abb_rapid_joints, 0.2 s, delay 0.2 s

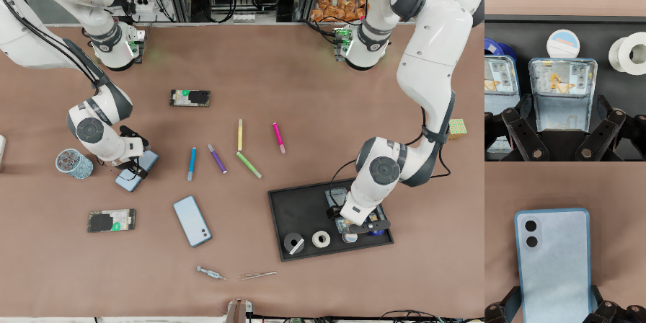R joints -12 29 25 -127 -28 150 -112, 524 -388 18, 0 -2 -100, 53 85 -1, 77. L joints -9 42 -6 -96 15 147 -34, 695 368 46, 14 2 -99, 17 -99 1, 84. Camera 861 30 1063, -34 -1 -94, -1 100 -1
T_ROB_R: MoveAbsJ [-12.5,29.0,24.9,-126.8,-28.1,150.5,-111.8], vmax, fine, tool0;
T_ROB_R: g_MoveTo 77.3;
T_ROB_L: MoveAbsJ [-8.9,41.7,-6.1,-96.3,14.9,147.3,-33.6], vmax, fine, tool0;
T_ROB_L: g_MoveTo 84.2;

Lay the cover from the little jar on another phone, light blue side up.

T_ROB_R: MoveAbsJ [-12.2,29.4,24.7,-126.6,-28.4,150.6,-111.6], vmax, fine, tool0;
T_ROB_R: g_MoveTo 50.8;
T_ROB_L: MoveAbsJ [-8.9,41.9,-6.0,-96.3,15.0,147.5,-33.6], vmax, fine, tool0;
T_ROB_L: g_MoveTo 85.0;
